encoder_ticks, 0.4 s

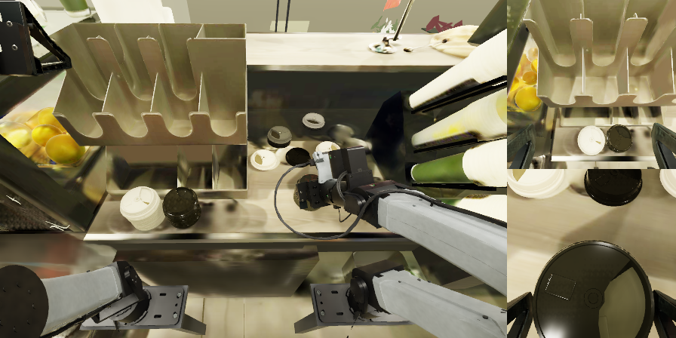R joints 13 59 24 -14 0 0, 269 -185 63, 63 15 -76, 23 -97 0, 98. L joints 28 69 121 -93 21 17, 207 289 439, 79 0 -61, 1 -100 0, 98. Camera -74 -3 548, 66 -2 -75, -1 -100 1
2201,2723,2318,1891,2047,2047,98,2365,2830,3421,992,2292,2246,98

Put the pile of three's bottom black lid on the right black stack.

2204,2554,2433,1645,2048,2050,98,2365,2830,3421,992,2292,2246,98
